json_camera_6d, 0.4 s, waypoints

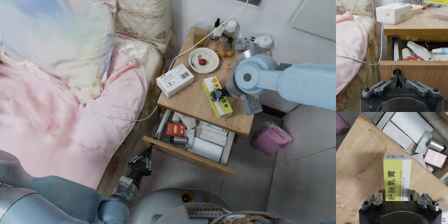R 184 -56 798, -9 11 99, -95 29 -12, 44. L -71 147 864, 32 -56 76, 93 34 -14, 7. Camera 807, 0 -38 -93
{"right": {"position": [0.184, -0.056, 0.798], "rotation": [0.302, 0.951, -0.072, -0.949, 0.292, -0.121], "gripper": 0.044}, "left": {"position": [-0.071, 0.147, 0.864], "rotation": [0.181, -0.753, -0.633, 0.931, 0.338, -0.136], "gripper": 0.007}}

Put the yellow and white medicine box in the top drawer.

{"right": {"position": [0.168, -0.006, 0.778], "rotation": [0.484, 0.874, -0.039, -0.863, 0.469, -0.189], "gripper": 0.034}, "left": {"position": [-0.071, 0.150, 0.863], "rotation": [0.176, -0.758, -0.628, 0.933, 0.332, -0.140], "gripper": 0.000}}
